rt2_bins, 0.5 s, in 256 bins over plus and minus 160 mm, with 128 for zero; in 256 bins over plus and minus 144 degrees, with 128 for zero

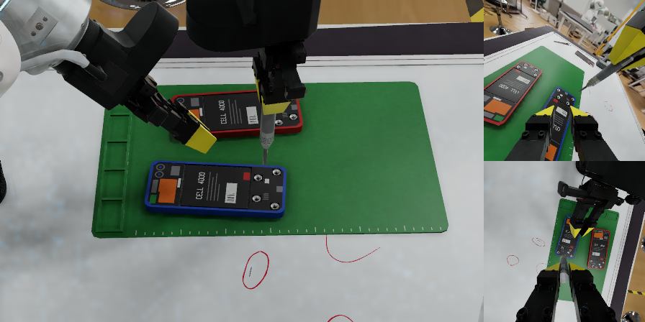R 700 -10 177, 5 5 -100, 98 19 6, 14. L 737 59 101, -6 -70 -71, -87 -31 38, 24. Camera -4 29 846, 68 -1 -73, -2 -100 0

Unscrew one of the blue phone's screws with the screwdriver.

0 124 125 117 127 131 74 255 124 131 98 129 108 117 186
